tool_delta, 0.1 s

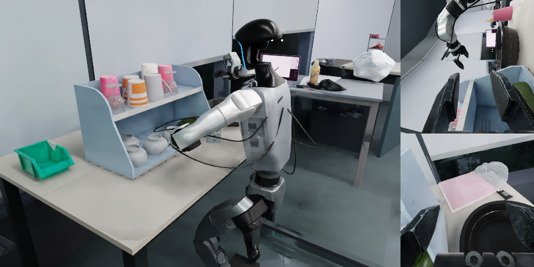R 99 269 1412, -64 26 73, 77 11 63, 83. L 44 378 1084, 56 -22 80, 1 97 26, 36. Camera 528, 0 37 93, 100 0 0

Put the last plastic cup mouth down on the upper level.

R485540497491494502501 L500500500500500500499
